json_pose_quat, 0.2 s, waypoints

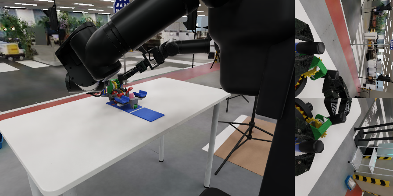R 652 -47 122, 58 62 -52, 72 -69 -2, 27. L 648 79 122, 68 -67 -28, -70 -72 2, 27. Camera -232 644 403, 65 -68 -34, -72 -70 0
{"right": {"position": [0.652, -0.047, 0.122], "rotation": [0.199, -0.804, -0.337, -0.447], "gripper": 0.027}, "left": {"position": [0.648, 0.079, 0.122], "rotation": [0.232, 0.743, -0.297, 0.553], "gripper": 0.027}}

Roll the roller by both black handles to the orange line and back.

{"right": {"position": [0.660, -0.045, 0.122], "rotation": [0.199, -0.804, -0.338, -0.446], "gripper": 0.000}, "left": {"position": [0.656, 0.080, 0.122], "gripper": 0.000}}
